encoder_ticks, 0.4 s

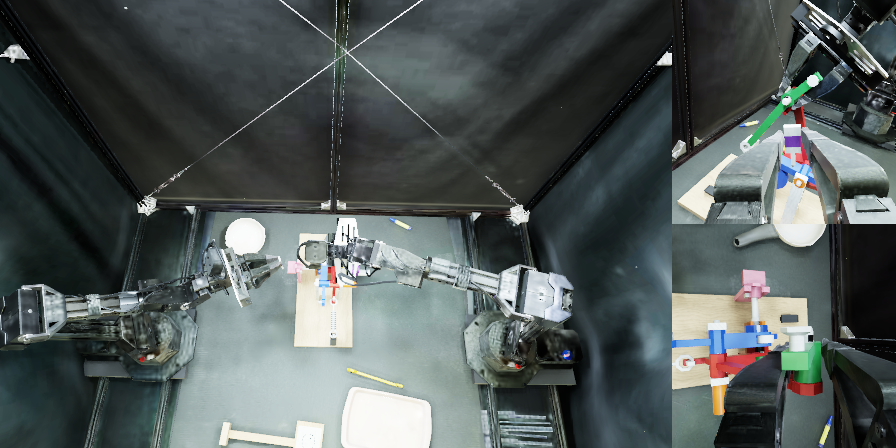R joints -17 6 -3 -16 50 -16, 195 15 250, 38 50 -78, 90 -1 43, 20. L joints 22 -30 66 -4 -38 -9, 148 136 270, 41 -91 3, -89 -39 23, 13. Camera -218 11 1249, 43 -1 -90, 2 -100 2
1852,2122,2018,1862,2613,1868,20,2293,1712,2797,1998,1611,1948,13

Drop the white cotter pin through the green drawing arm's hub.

1853,2121,2023,1863,2608,1868,0,2500,1891,2568,2555,1486,1506,0
